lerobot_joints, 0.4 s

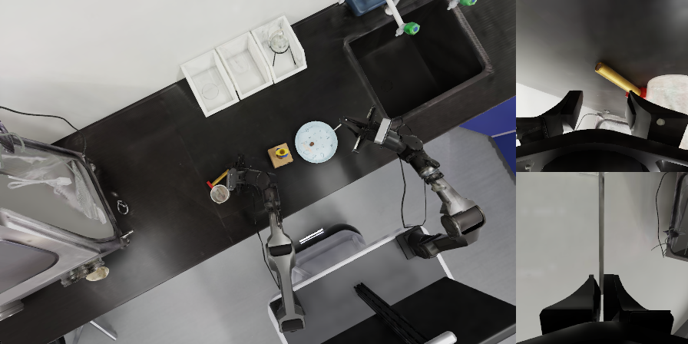R joints 0 112 -87 -69 -42 63, 558 -157 338, 78 63 1, -63 78 1, 2. L joints -18 157 -140 50 64 -99, 612 275 49, 51 56 -65, -84 51 -22, 49. Camera 461 208 1237, 8 -4 -100, -45 -89 0
{"right_j1.pos": 0.3, "right_j2.pos": 111.8, "right_j3.pos": -87.3, "right_j4.pos": -68.7, "right_j5.pos": -42.2, "right_j6.pos": 63.0, "right_grip.pos": 2, "left_j1.pos": -17.8, "left_j2.pos": 157.0, "left_j3.pos": -140.1, "left_j4.pos": 49.7, "left_j5.pos": 63.9, "left_j6.pos": -99.3, "left_grip.pos": 55}

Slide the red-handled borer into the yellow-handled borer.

{"right_j1.pos": 0.3, "right_j2.pos": 111.8, "right_j3.pos": -87.3, "right_j4.pos": -68.7, "right_j5.pos": -42.2, "right_j6.pos": 63.0, "right_grip.pos": 0, "left_j1.pos": -17.0, "left_j2.pos": 161.1, "left_j3.pos": -141.8, "left_j4.pos": 50.0, "left_j5.pos": 62.2, "left_j6.pos": -99.4, "left_grip.pos": 55}
